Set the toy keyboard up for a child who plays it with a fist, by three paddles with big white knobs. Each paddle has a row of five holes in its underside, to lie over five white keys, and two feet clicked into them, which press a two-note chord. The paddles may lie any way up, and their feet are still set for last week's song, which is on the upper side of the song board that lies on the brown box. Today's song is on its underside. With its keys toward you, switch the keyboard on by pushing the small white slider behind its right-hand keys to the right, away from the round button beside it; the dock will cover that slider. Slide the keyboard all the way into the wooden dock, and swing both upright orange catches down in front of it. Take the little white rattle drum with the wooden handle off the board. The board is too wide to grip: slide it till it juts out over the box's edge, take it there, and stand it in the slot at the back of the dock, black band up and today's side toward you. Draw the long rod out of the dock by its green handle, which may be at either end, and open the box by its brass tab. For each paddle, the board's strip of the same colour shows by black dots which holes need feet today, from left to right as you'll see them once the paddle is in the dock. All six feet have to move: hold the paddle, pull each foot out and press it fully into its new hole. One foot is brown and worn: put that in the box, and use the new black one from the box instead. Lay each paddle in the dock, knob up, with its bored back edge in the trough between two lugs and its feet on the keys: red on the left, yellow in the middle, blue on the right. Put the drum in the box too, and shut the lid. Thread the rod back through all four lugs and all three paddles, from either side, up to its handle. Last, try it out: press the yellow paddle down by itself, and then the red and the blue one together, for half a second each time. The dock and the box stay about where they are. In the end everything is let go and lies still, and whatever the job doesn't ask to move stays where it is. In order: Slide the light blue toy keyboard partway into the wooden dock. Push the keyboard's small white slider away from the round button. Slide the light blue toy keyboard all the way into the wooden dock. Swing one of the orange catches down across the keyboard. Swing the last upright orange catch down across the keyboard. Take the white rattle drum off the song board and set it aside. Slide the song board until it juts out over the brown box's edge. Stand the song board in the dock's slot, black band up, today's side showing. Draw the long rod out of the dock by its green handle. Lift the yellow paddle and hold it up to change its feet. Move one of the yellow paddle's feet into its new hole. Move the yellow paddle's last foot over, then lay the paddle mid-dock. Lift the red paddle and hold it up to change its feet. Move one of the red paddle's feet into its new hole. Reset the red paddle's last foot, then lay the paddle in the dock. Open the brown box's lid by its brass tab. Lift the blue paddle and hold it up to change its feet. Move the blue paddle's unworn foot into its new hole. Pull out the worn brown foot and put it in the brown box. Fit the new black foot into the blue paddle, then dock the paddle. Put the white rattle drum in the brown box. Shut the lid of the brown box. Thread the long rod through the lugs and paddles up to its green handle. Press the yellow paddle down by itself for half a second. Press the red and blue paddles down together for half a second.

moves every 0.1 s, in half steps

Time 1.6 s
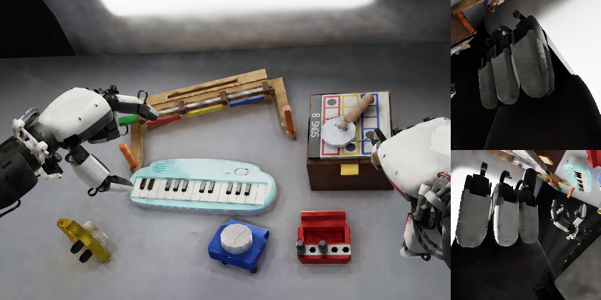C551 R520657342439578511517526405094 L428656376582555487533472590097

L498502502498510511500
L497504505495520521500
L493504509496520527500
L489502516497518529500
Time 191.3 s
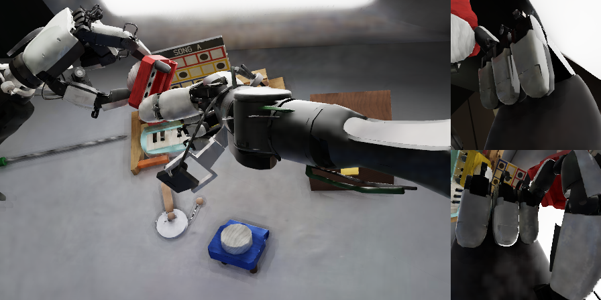C551 R443630373415472544484433428010 L439625383585526453550432553042

R492498499 L505502493
R497500496 L505502493
R503500493 L505502493
R509502492 L505502493
R511504494 L503502495
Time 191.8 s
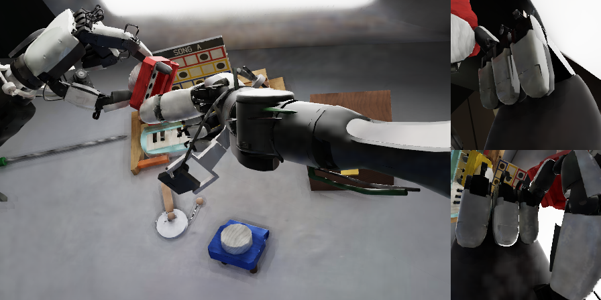C551 R443631372415472544485432428010 L439625382584525453550432553042

R508504497
R504502499
L496498503
L496498503
L496498503
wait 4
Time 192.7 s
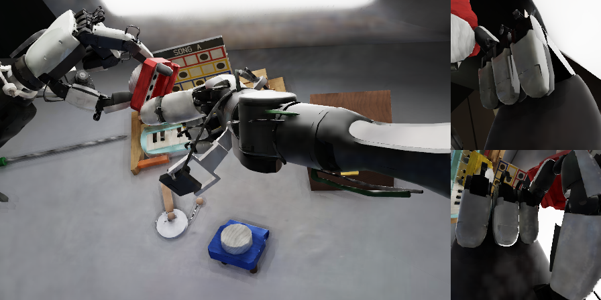C551 R443631371415472544486432428010 L439625382584525452550432553042

R500500498502500500525
R500500498502500500525
R500500498500500500517
R500500500500500500511
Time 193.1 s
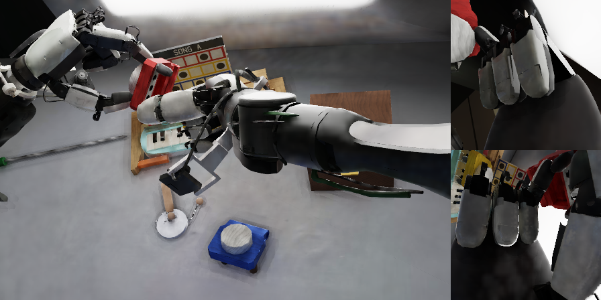C551 R444631372415471544485433427021 L439625382584525452551432553042

R500500500500500500508
R500500500500500500506
R500500500500500500506
R500500500500500500505
R522504488500500500505
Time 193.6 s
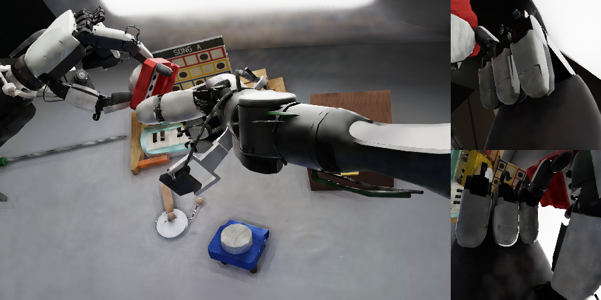C551 R444630371415471544486433427024 L439625382584525452551432553042

R547508478500500500505
R557490500500502500505
R558466529500504500505
R550446544501506504500
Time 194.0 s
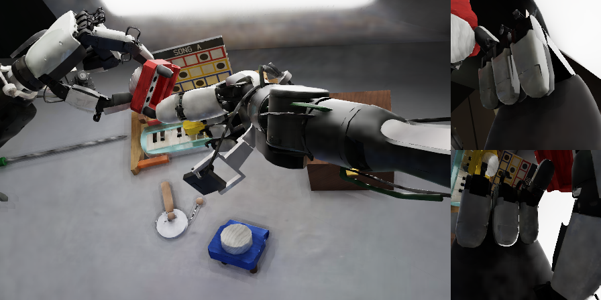C551 R452628371414472543486433427024 L440625381584525451551432553042

R547442547501506506500
R532464531501504504500
R517482517501506504500
R505496505
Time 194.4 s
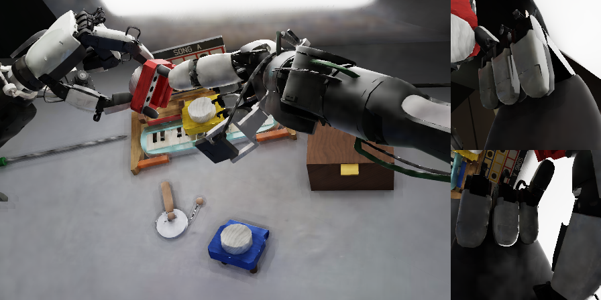C551 R457622376416470545485433428024 L440625382584525451551432553042

hold
hold
hold
R488500502
R479498506500498500500
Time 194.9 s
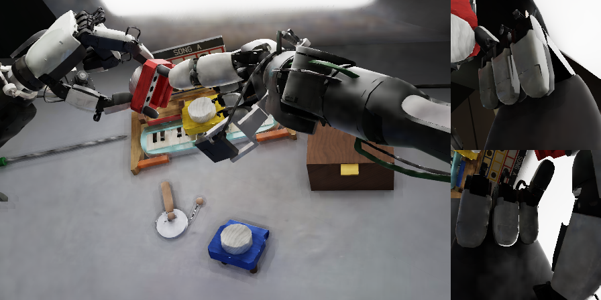C551 R457622377416470545485433428025 L440625382584525451551432553042

R479498508
R483496505
R487496506
R490496510
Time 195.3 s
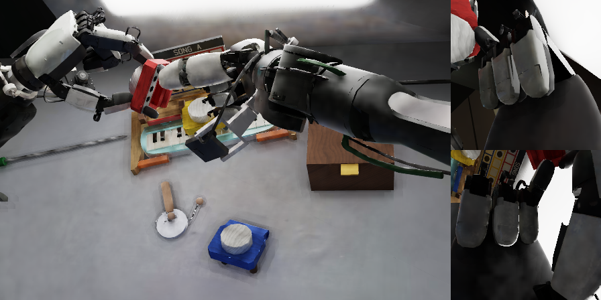C551 R454622377415470544486433427025 L440625382584525451551432553042

R488494512
R487494508
R489496506
R489498508
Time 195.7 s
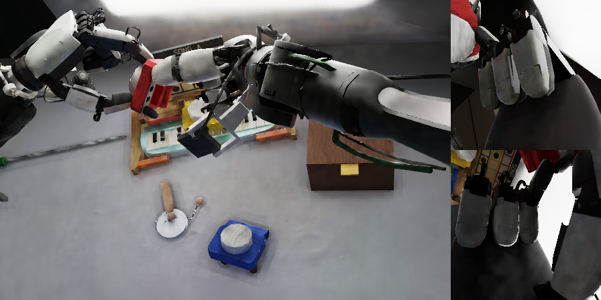C551 R452621378415470544486433427025 L440625382584525451551432553042

R493498507500500500473
R497498505500500500473
R500498502500500500485
R500498502502500500493
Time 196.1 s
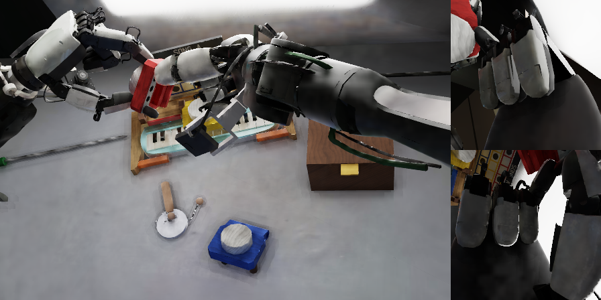C551 R451621379415470544486433427011 L440625382584525452551432553042

R500498502502500500493
R500498502500500500493
hold
hold
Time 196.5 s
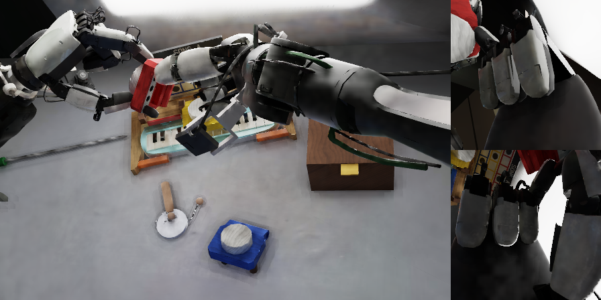C551 R451621379415470544486433427011 L440625382584525452551432553042

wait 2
R511502496
R523506490
R519506491
R523510492
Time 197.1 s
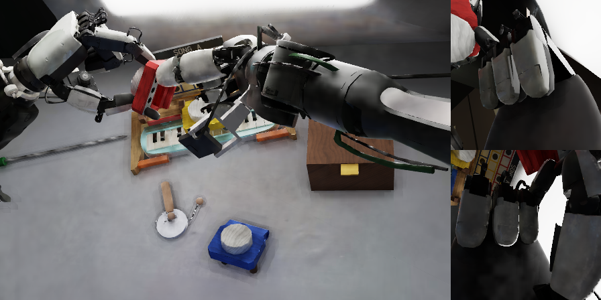C551 R452621378415469543487433427010 L440625380583524450551432552042

R523510490
R523510492 L497502505
R525510494502502502493 L495500507
R521508492505502505493 L497500505
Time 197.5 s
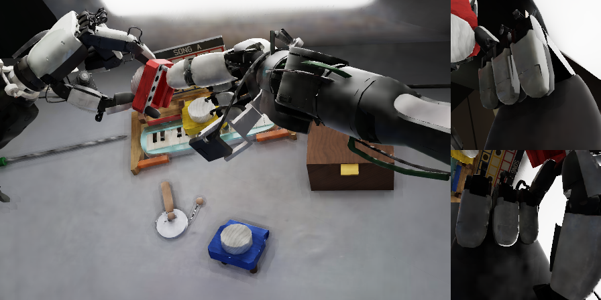C551 R456622377416467544487434426010 L440625382584525451551432553042

R518510489505498507493
R513510484505496507493 L503500495
R510508488 L503500495
R507508493 L504500497
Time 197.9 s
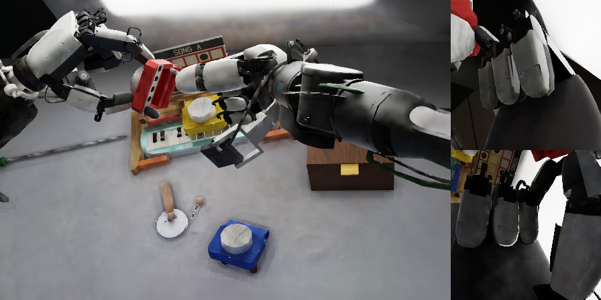C551 R458623376418462542490436424010 L440625382584525451551432553042

R501504496
R499504496
R501504496
R501504496
R501504496
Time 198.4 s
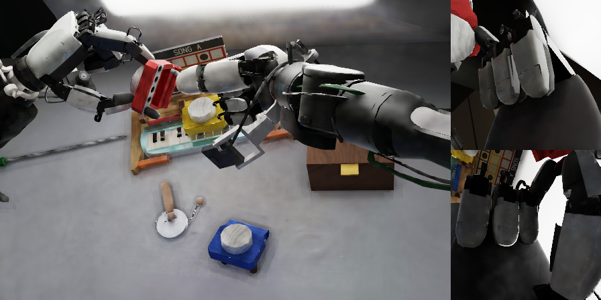C551 R458623376417463542491436424010 L440625381584525451551432553042

R500502498
hold
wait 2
R491504495497500494493
R484508491494498491493
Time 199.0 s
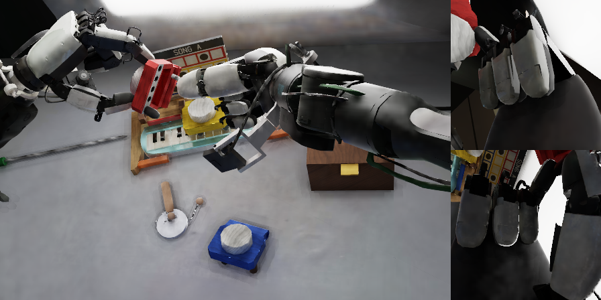C551 R458624375416465542489436424010 L440625381584525451551432553042

R480506491493500493493
R483502495493502495493
R483502493495500495493
R482498499
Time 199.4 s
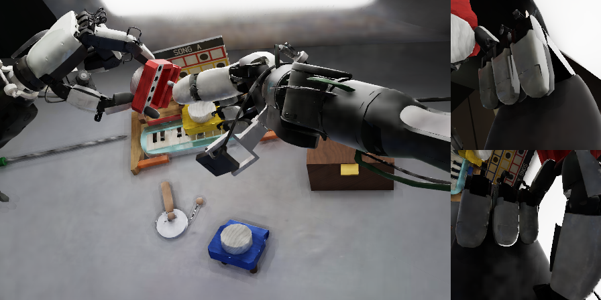C551 R456625374415472544485433427010 L440625381584525451551432553042

R483496505
R483494509
R489496508
R497496505
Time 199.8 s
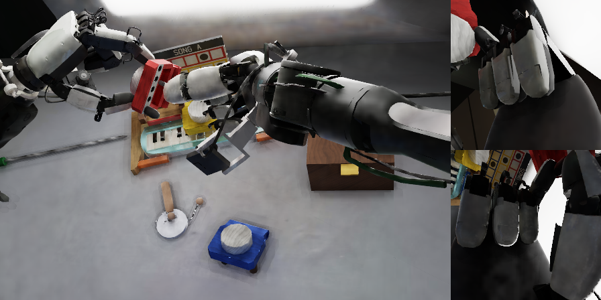C551 R453625374414472543486433427010 L440625381584525451551432553042

R499498504
R499498504
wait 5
R497498505
R491496508
R484494511
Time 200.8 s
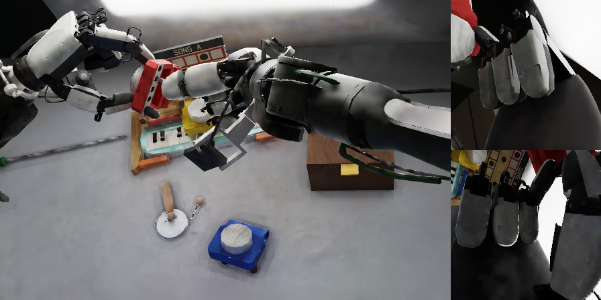C551 R452624375414472543485433427010 L440625382584525451551432553042

R478494512
R476494512
R477492510
R479494508
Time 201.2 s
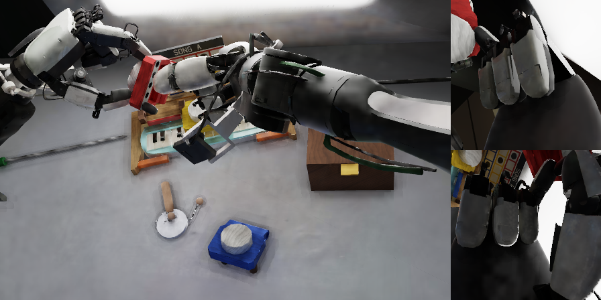C551 R449624378415472544484433428010 L439625383585525453550432554042

R482494503 L503500493
R488496500 L503502493
R491496497 L505500493
R497498496 L505500493
R503500493 L505500493
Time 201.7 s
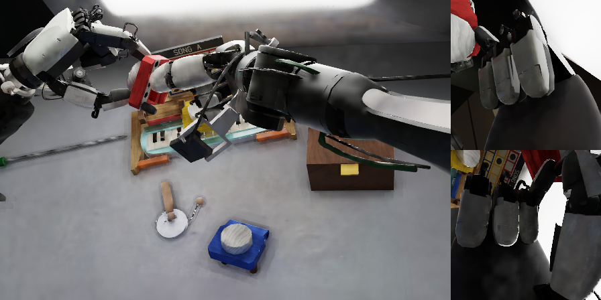C551 R449624378414473544484433428010 L439625383585525453550432554042

R507502493 L505500493
R511502494 L503500495
R510502496
R506502499
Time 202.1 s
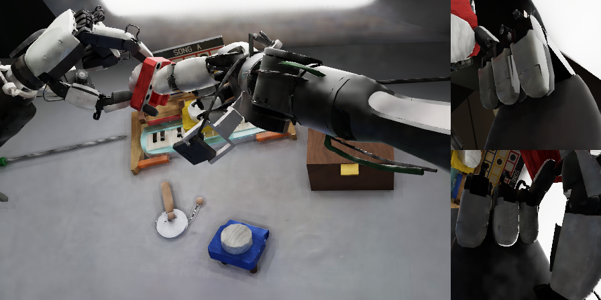C551 R449623377414472543485433427010 L439625382584525452550432553042

R504502499
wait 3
R502500500500502500524
R502500500500502500524
R502502500500500498517
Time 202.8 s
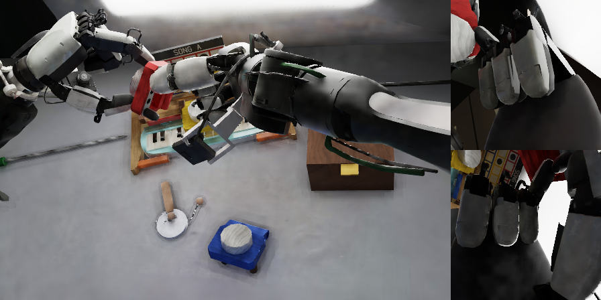C551 R450624377415472544485433428019 L440625381583525450552432552042

R500502498500500498512 L495500509
R500500500500500500508 L495500509
R500498500500500500506 L495500509
R500500500500500500505 L497500505
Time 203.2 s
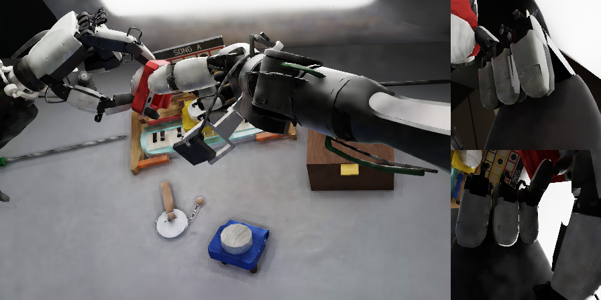C551 R450624377415472544485433428024 L440625381583525451551432553042

R500500500502500500505 L496500503
R500500500502500500505
R509504494500500498505
R514506489
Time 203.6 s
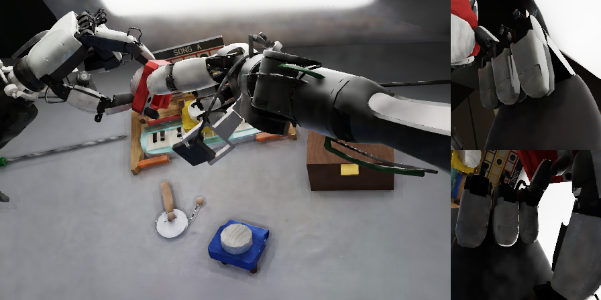C551 R450623377414472543485433427024 L440625381584525451551432553042

R518506489
R521508492
R519508495
R517506493
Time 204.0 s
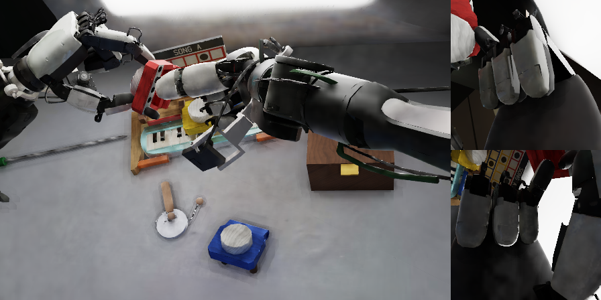C551 R452624375414472544485433427024 L440625381584525451551432553042

R515506491
R513504494
R510504496
R506502499
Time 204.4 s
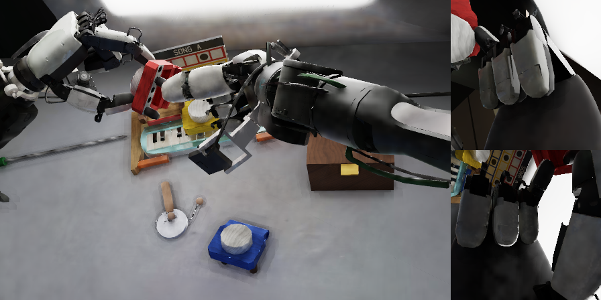C551 R454625374414472544485433427024 L440625381584525451551432553042

hold
hold
hold
R504504499498500502500
R504504499499502504500
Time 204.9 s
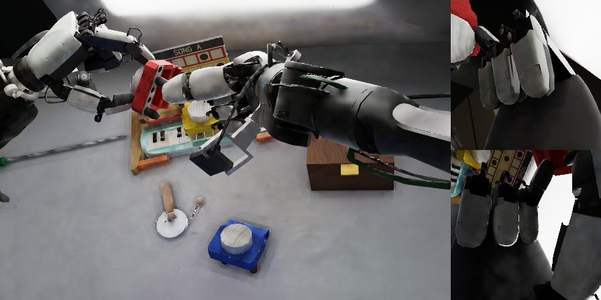C551 R454625374415471544486432428024 L440625381584525451551432553042

R504502499499502504473
R502502500500500500473
R500500500500500500485
hold
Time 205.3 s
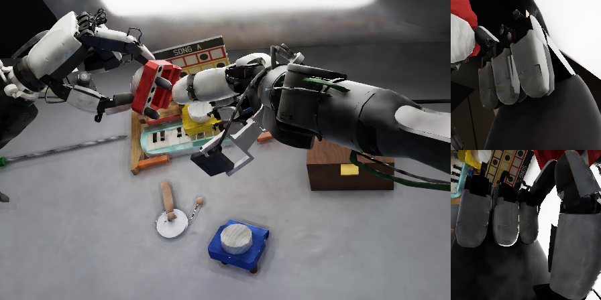C551 R455625374415471545486432428000 L440625381584525451551432553042

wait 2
R490498504
R481496507
R478494512
R476490512
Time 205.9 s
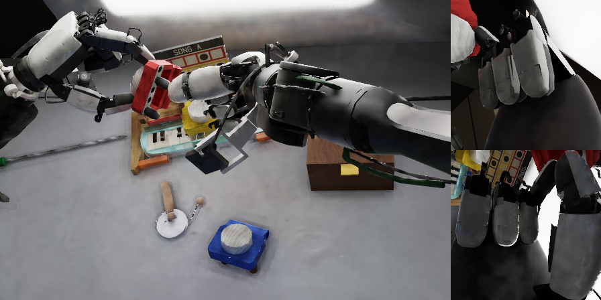C551 R453625375415471545485432428000 L440625381584525451551432553042

R478490512
R480492512
R485494507
R489494504
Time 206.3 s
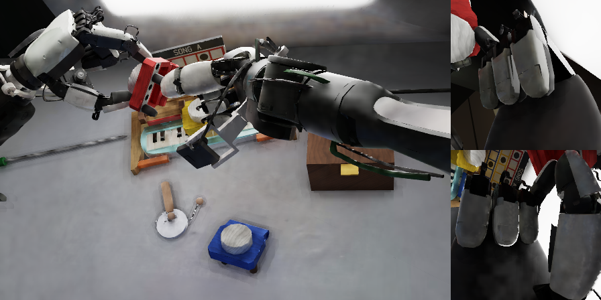C551 R451625377416472545484432428000 L439625382584525452551432553042

R501498496500498502514 L504500497
R511500492500498502510 L504500497
R517502491500500502506 L504500497
R511502492
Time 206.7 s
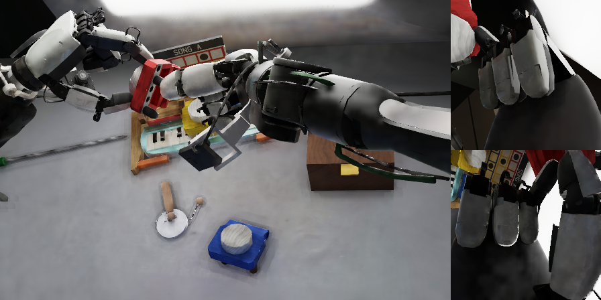C551 R452625375415471545486432428003 L440625381584525451551432553042

R513504494500500500505
R513504494500500500505 L499500504
R515504493
R517504493
